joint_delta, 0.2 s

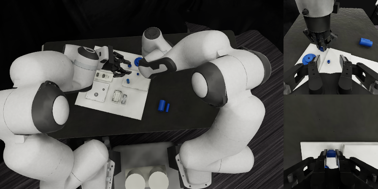R joints -8 26 26 -128 -22 150 97, 508 -71 39, -1 1 -100, -95 31 1, 19. L joints 33 15 -40 -137 -65 132 91, 471 49 137, 0 -79 -61, -100 -2 2, 46. Camera 20 7 1091, 30 -2 -95, -9 -100 -1

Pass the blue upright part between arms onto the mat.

R490481512494515487489481 L507511497510489478523499
